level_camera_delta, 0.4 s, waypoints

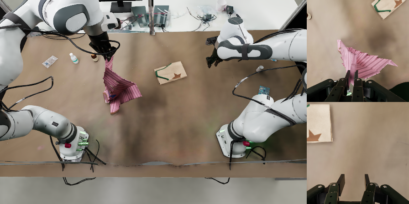R 388 889 700, 0 100 1, 96 0 26, 44. L -234 607 529, -1 100 1, 92 1 -38, 12. Camera 1099, -2 90 43, 100 2 0

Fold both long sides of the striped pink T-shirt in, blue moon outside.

R500500500500500500499 L572429453499541500488
